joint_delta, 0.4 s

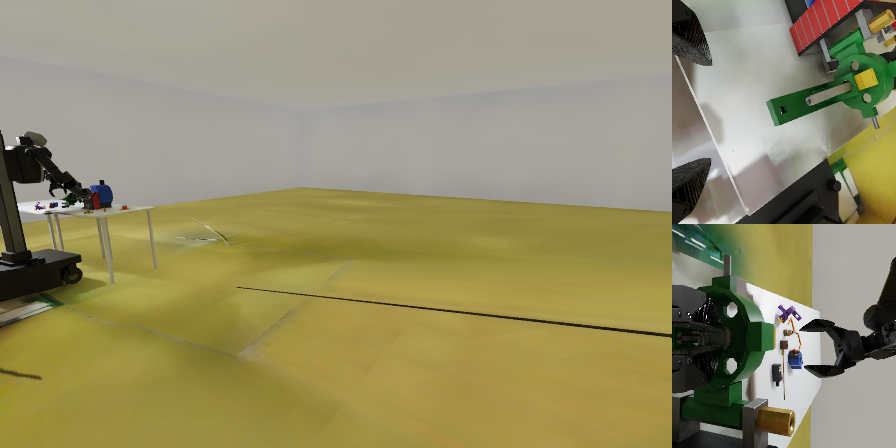R joints -14 -43 53 -86 -27 -20 46, 316 -12 122, 5 97 -26, 100 -5 0, 14. L joints -17 65 -35 -87 5 -24 -68, 357 268 130, -8 -62 -78, -91 36 -19, 89. Camera -1644 -3842 562, 90 38 -21, 39 -92 0

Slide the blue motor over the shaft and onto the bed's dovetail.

R500500500500500500500486 L470539504555313417544501
